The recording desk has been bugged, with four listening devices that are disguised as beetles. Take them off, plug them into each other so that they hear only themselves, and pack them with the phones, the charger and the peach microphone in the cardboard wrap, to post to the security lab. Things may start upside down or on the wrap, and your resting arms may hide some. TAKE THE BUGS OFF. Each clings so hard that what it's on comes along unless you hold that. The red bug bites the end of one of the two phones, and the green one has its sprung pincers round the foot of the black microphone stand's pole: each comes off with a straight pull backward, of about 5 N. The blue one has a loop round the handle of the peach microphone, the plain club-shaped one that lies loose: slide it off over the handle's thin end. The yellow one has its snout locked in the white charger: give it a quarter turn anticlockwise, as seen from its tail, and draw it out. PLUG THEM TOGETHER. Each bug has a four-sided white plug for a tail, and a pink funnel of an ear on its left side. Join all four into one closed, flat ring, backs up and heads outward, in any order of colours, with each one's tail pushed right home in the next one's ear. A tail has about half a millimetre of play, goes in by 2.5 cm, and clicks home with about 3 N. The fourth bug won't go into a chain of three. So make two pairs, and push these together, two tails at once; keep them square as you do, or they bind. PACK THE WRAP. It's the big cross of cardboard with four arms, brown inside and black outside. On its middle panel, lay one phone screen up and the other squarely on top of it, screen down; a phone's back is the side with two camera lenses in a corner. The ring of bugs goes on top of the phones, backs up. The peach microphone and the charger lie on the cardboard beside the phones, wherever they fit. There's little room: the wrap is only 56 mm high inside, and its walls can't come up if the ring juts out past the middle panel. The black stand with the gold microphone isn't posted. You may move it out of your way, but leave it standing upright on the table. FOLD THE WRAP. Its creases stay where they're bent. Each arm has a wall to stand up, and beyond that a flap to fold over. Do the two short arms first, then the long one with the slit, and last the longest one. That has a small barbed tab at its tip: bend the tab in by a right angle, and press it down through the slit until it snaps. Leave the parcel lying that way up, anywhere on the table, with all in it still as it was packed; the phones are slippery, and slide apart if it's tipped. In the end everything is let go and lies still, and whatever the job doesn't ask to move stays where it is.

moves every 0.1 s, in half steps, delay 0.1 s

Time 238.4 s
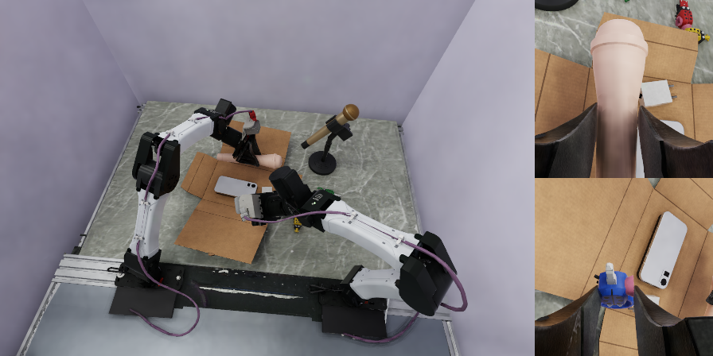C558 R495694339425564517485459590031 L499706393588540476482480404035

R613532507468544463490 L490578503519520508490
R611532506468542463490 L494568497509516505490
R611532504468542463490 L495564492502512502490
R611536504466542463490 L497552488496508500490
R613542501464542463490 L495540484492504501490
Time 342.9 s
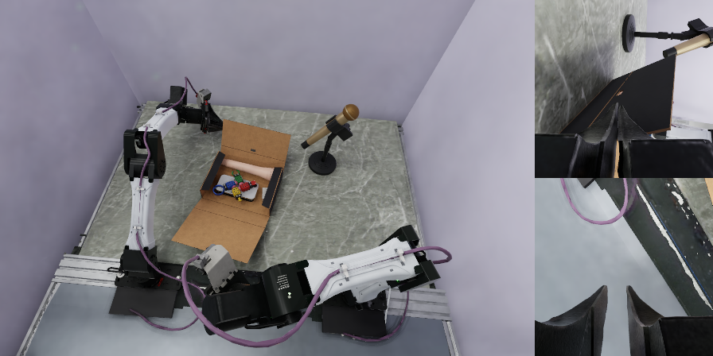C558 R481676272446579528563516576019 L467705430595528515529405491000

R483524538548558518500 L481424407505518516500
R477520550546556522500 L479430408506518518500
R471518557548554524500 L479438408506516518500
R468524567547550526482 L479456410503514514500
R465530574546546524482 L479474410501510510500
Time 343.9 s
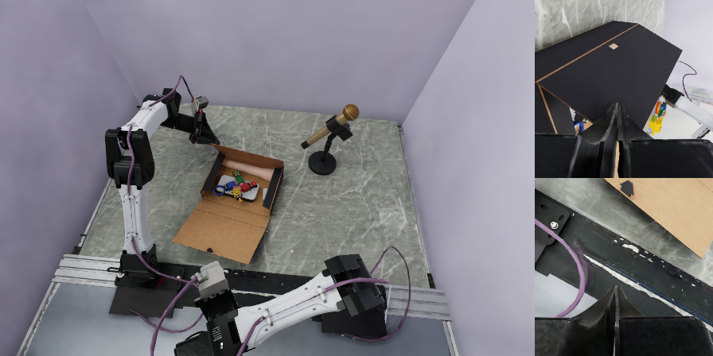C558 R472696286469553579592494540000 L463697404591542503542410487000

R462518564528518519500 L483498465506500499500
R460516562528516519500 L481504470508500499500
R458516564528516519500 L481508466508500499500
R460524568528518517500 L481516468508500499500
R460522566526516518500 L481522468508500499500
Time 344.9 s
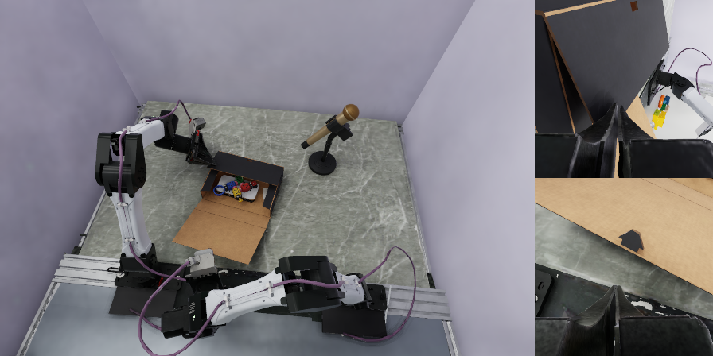C558 R462710304481539590597496522000 L460707390591542501542410489000

R493478513515502507500 L487522495508500499500
R497480512515500507500 L488516497508500499500
R499482512514500505500 L488514499508500499500
R499484512514500505500 L488514499508500499500
R503488510510500501500 L488518499
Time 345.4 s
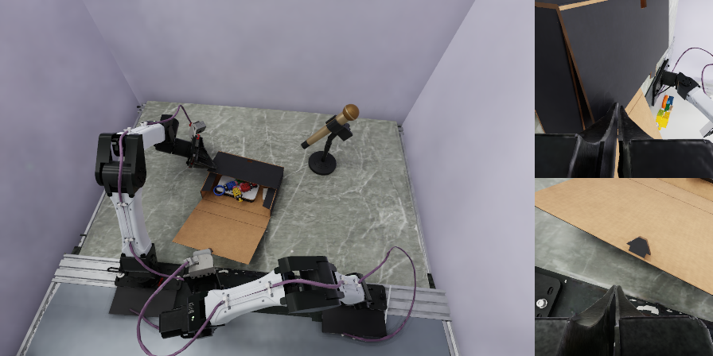C558 R460709304480536591598498522000 L460710389591542502542410487000

R507494507508500499500 L488518499
R508500503 L488520499
R506502501 L488520499
L488518501
L488514501
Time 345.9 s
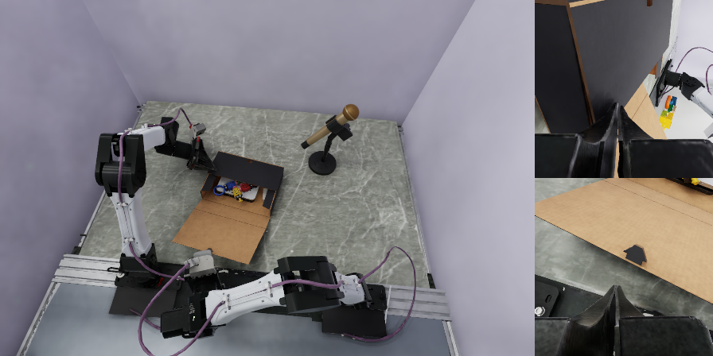C558 R461708305480531593598498522000 L460713389591542502542410486000

L488512501
L488512501
L488512501
L490510501
L492510501
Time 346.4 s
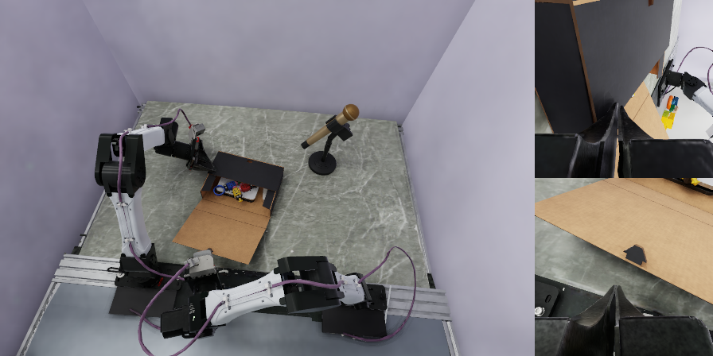C558 R461708305480531593598497522000 L459713389591542503542410484000

L498508500
L500506500
L500504500
hold
hold
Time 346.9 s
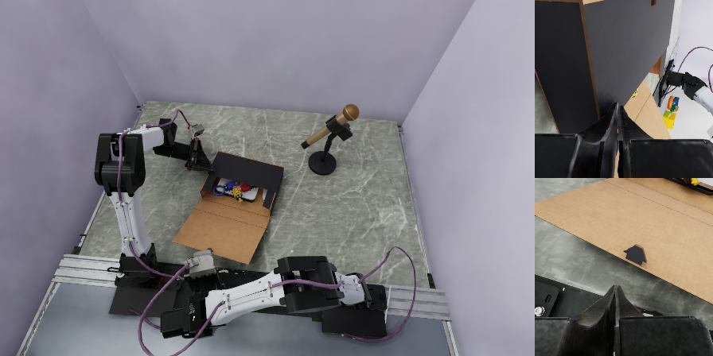C558 R461708305480531593598497522000 L458714389591541503541410484000

hold
R491506515 L500490500
R483512530 L500476500
R474518545 L486456501
R469520555 L474434502500498500500
R474496547 L448424505502488500514
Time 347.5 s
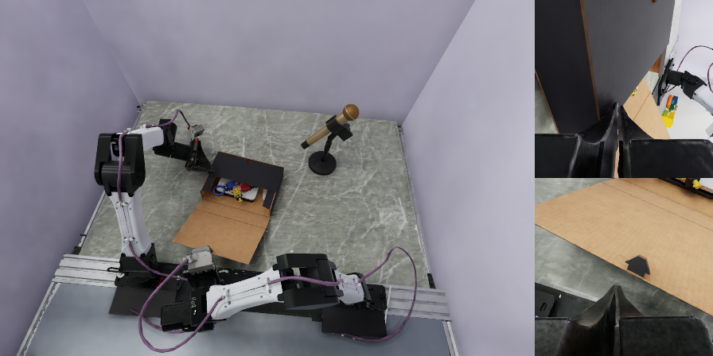C558 R460709310481531593598495521000 L458713388591541502541410486000

R481472534496498504500 L428422503504476500512
R486464517495498507500 L440430498504478500511
R494446521495498507500 L435432492506474499516
R499434530497500508500 L437438490504470498516
R501434534497500508500 L439448488500470498512
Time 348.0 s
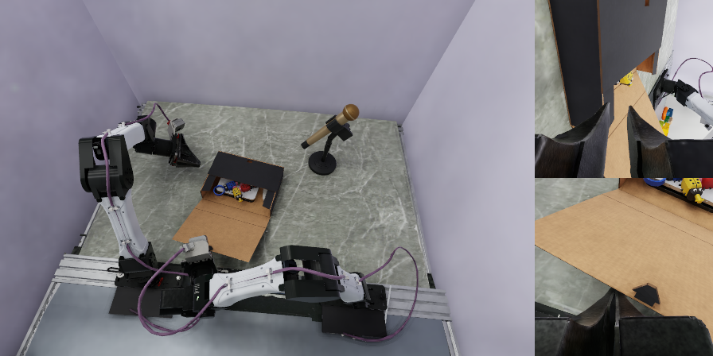C558 R458707315481532593597494522000 L445706389590542515543410490021

R504430542497500508500 L427448493502464498517
R506430548497500506500 L424444501506462499516
R504438546 L434448498506466499512
R507436554 L458454502506476499500
R508434560 L484464503506488499500
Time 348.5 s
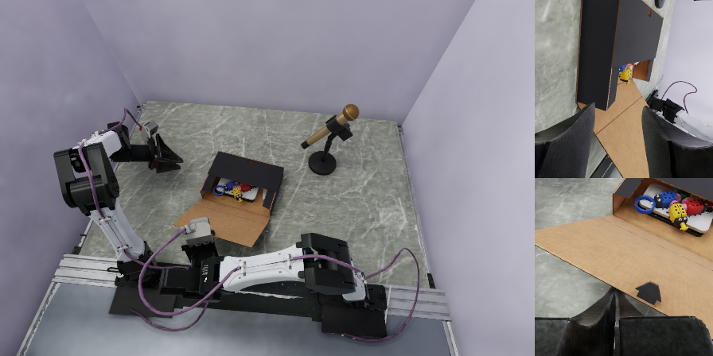C558 R460696322481532593598496521000 L430702387585542533544410502043

R505446550 L502472502
R507444558 L506474499
R508444564499498506500 L506472501
R505456552499496506500 L506472501
R508452564499498506500 L506474499
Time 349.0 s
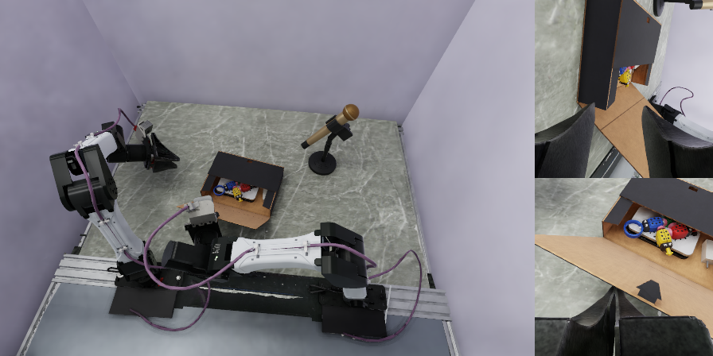C558 R463687332482533593598495521000 L428701387583542536544410503043

R509452570501496506500 L506480499
R503460558501496506500 L506490499
R506460568499496508500 L506500499
R507462574499496508500 L504504500
R504466562499496508500
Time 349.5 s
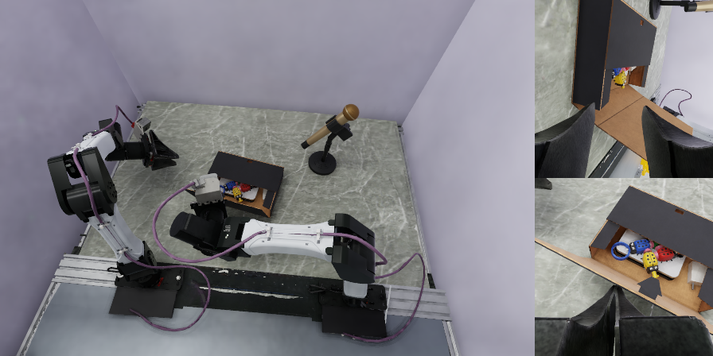C558 R466681344483533593598494520000 L428697388583541538544410502043

R507468572501496510500
R507470578501496510500
R502474564501494510500
R505478574501496510500
R505482580503494510500
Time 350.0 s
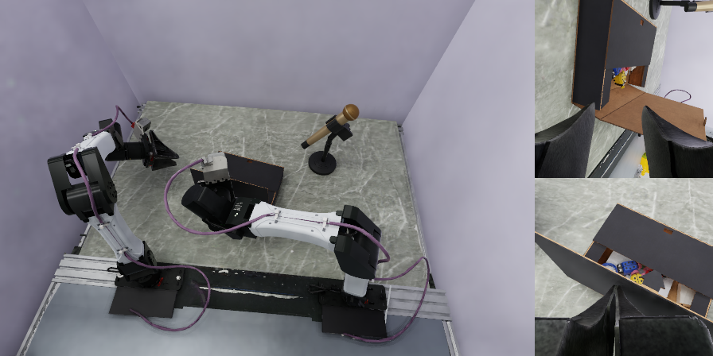C558 R470679356484534592598494520000 L428697388583541538544410502043

R502484566503494510500
R505492576503494512500
R503498580503494512500
R498500562503494512500
R499508570503496510500
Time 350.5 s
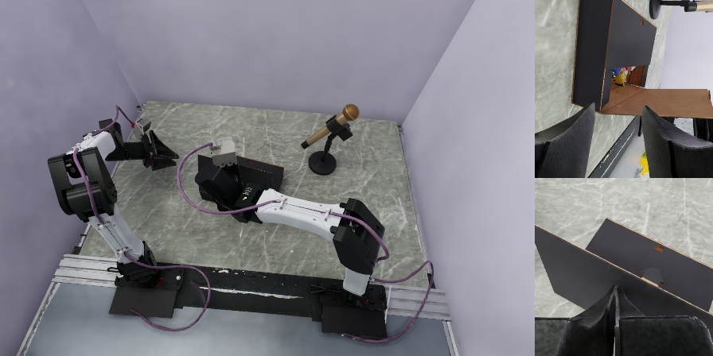C558 R474679368483535592598495520000 L428698388583541538544410502043

R497522571503494508500
R495540577503494508500
R498552581503494506500
R497560575503494506500
R494560567501492506500
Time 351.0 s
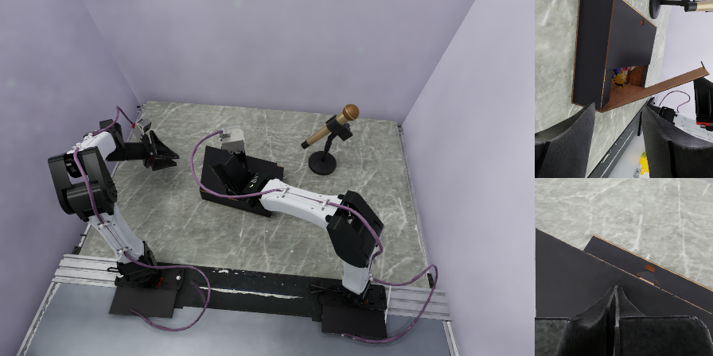C558 R477682380484534593598496519000 L428698388583541537544410502043

R493560559501492506500
R491562553501492506500
R491564549503492506500
R488564545503492506500
R488564539503492506500
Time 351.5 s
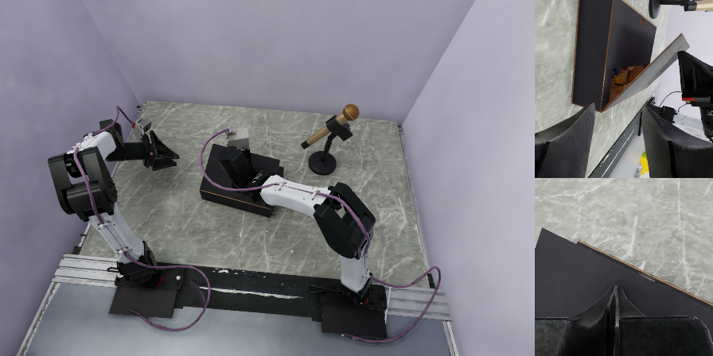C558 R479691389484534593598496519000 L428698388583541537544410502043

R487562535501492508500
R487560529501492508500
R486560527501492508500
R486562523501492506500
R488564521500492504500
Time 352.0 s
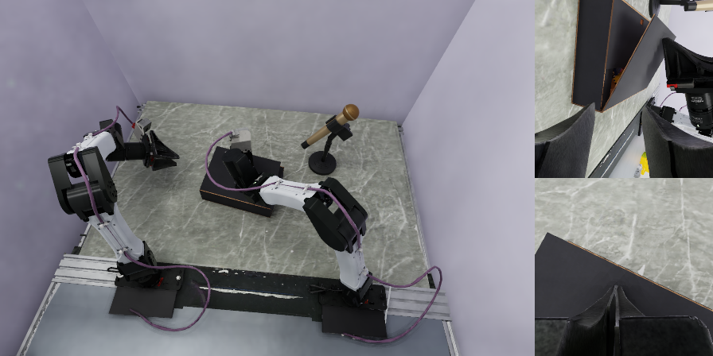C558 R480699394483533593598497519000 L428698388583541537544410502043

R487554515498492504500
R489552513498492504500
R489550511498492504500
R489552511498492504500
R489548509498492504500
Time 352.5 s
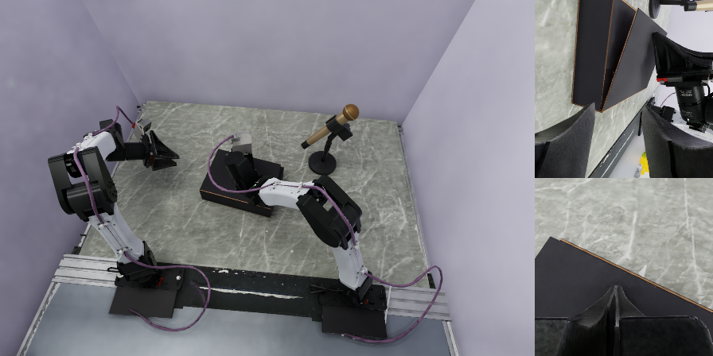C558 R480704395483532593598497519000 L428698388583541537544410502043

R489548507496492502500
R490548505496492502500
R490550505496492502500
R490554505496492502500
R490554505496492502500
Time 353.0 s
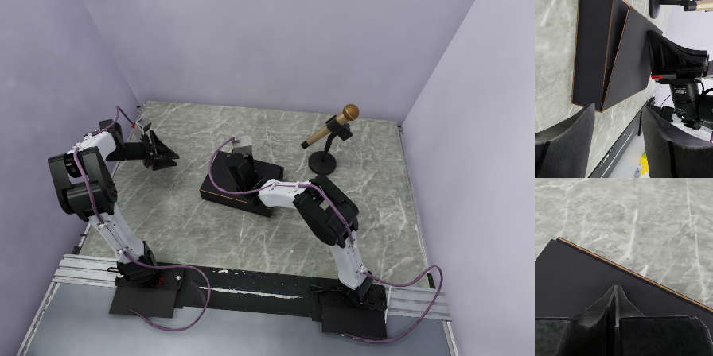C558 R480707396483532593598498519000 L428698388583541537544410502043

R490548503496492500500
R490542503496492500500
R490538501496492500500
R490538501496492500500
R490536501496492502500
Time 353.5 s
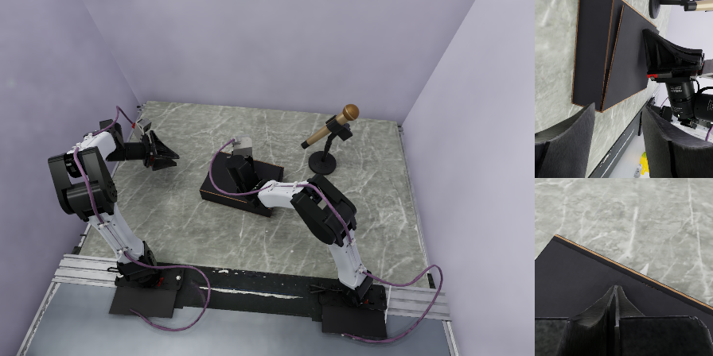C558 R480709396483531593598498519000 L428698388583541537544410502043

R492534501496494500500
R496528498494494499500
R497528494494496497500
R499528492491496495500
R501528492491496495500
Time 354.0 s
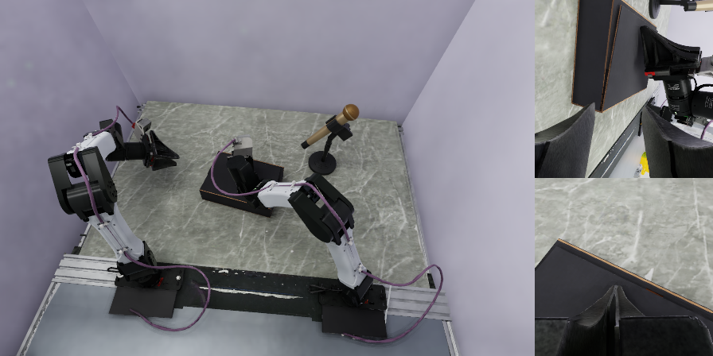C558 R479710398481529594598501520000 L428698388583541538544410502043

R501526490491496495500
R501526490491498495500
R503526490491498493500
R503526490491498493500
R503526490493498493500
R503524492493498495500
R503524492493498495500
R503526490493498493500
R503524490493498493500
R503532490493498493500
R503536490493498493500
R503540490493498493500
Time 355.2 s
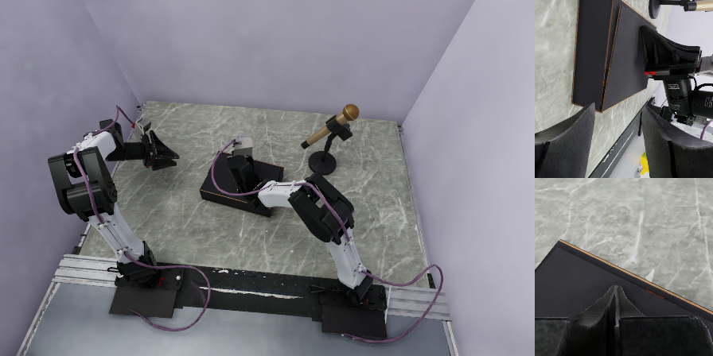C558 R479710398480529594598501520000 L428698388583541538544410502043

R503540490493498493500
R503530492493500495500
R505528489493500493500
R507530489493500493500
R507530489493500493500
R507530489493500493500
R507530489491500493500
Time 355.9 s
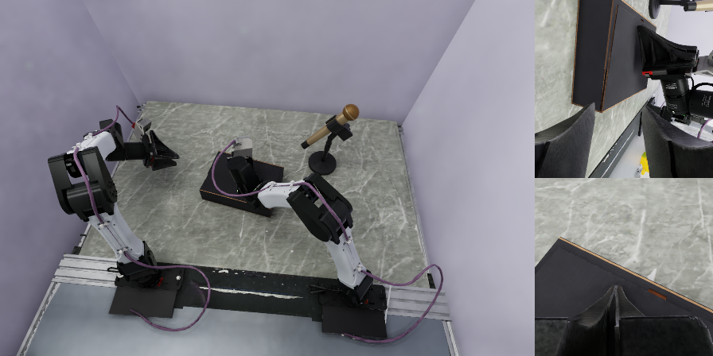C558 R478711398479529594598501521000 L428698388583541538544410502043

R507530489491500493500
R507530489491500493500
R505530489493500493500
R505528489493500493500
R505528489493500493500
R507530489491500493500
R503508494491500493500
R502488498491500493500
R503464488493500493514
R506444477493500495513
R509424465496500496527
R516404458500504498517
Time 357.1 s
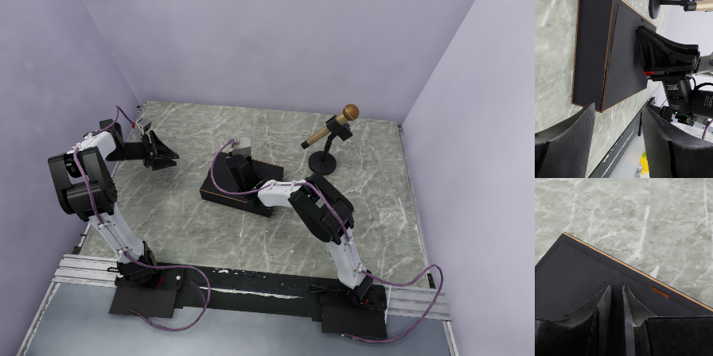C558 R478711397478534592597499524015 L428698388583541538544410502043

R514386455504506504527
R510364457511508509517
R500364474517508514511
R495366492522510520500
R495374509526512524500
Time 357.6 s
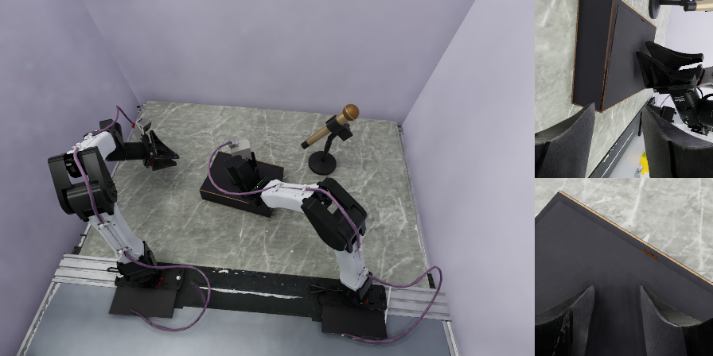C558 R482709387480546587596491527044 L428698388583541538544410502043

R495380514527514526500
R492378517529514527500
R492374519529514527500
R492378521529512527500
R490390519527510526500
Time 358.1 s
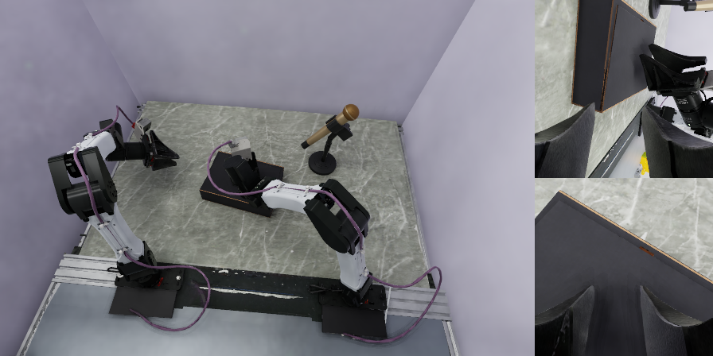C558 R482707387481545587596491526044 L428698388583541538544410502043

R490414517522508520500
R489446515513504515500
R491476511507502507500
R491492507
R494500505
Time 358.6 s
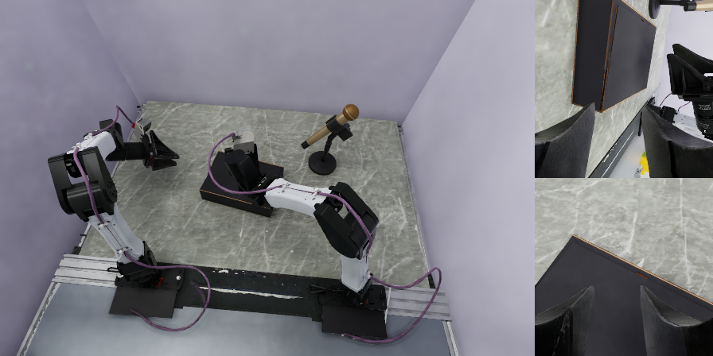C558 R482694389481533592598498521044 L428698388583541538544410502043

R496506502
R498510500
R498512500
R498512500
R498512500
R500514498
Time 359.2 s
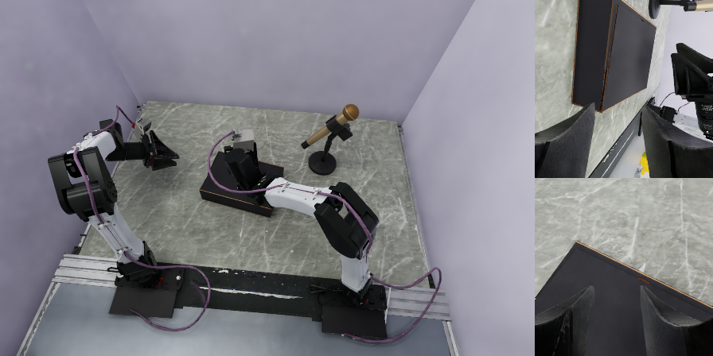C558 R481692389481532593598499521044 L428698388583541538544410502043

R500514498
R500514498
R500514498
R500512498
R500508498
R500504498
hold
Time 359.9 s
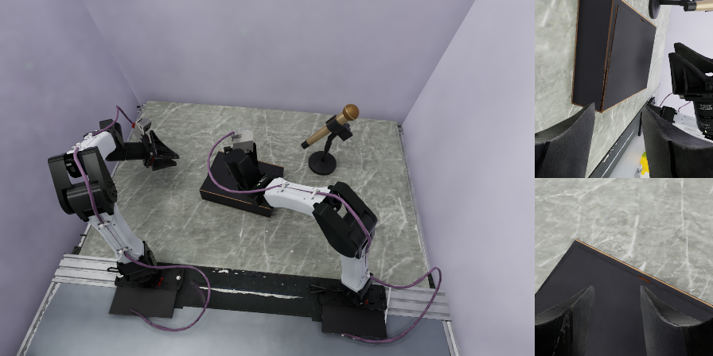C558 R481694389481533593598499521044 L428698388583541538544410502043

hold
hold
hold
hold
hold
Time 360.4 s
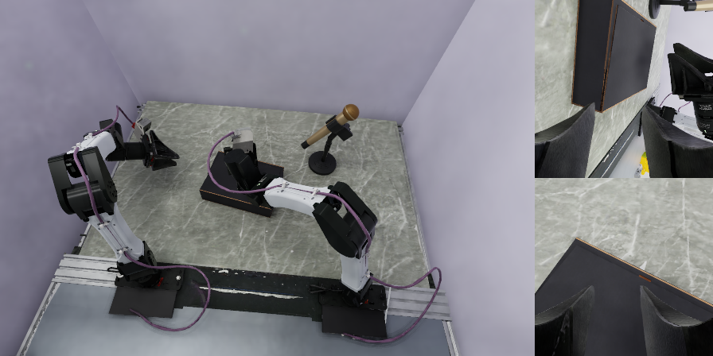C558 R481694389480533592598499521044 L428698388583541538544410502043

done
